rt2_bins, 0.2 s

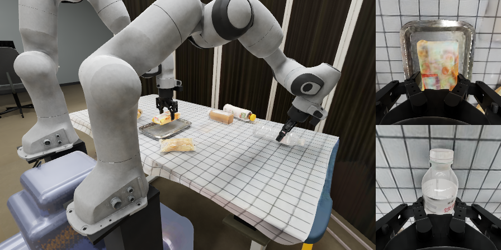R 636 -528 30, 0 34 -94, -100 3 1, 53. L 425 -9 64, -1 -1 -100, -2 -100 1, 71. Camera -227 -675 411, 72 58 -39, 63 -78 0

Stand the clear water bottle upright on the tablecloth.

0 127 128 143 128 128 128 141 127 128 114 128 128 129 42
